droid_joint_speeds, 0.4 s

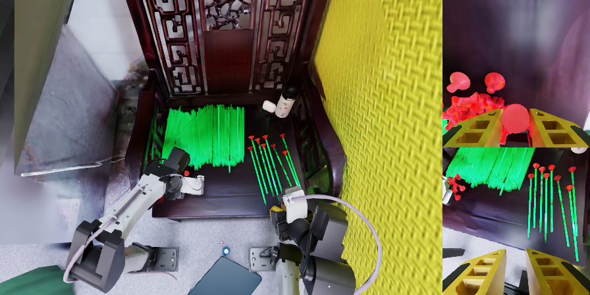R joints -14 35 59 -79 -24 -22, 146 -198 240, 60 27 -75, 30 -95 -10, 18. L joints -23 90 55 -53 0 69, 244 128 49, 4 -1 -100, -100 3 -4, 23. Camera 75 -45 906, 36 1 -93, -1 -100 -2

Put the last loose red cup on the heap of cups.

[0.00, 0.00, 0.00, 0.00, 0.00, 0.00, 0.81, 0.01, 0.08, -0.05, 0.08, 0.01, 0.01, 1.00]
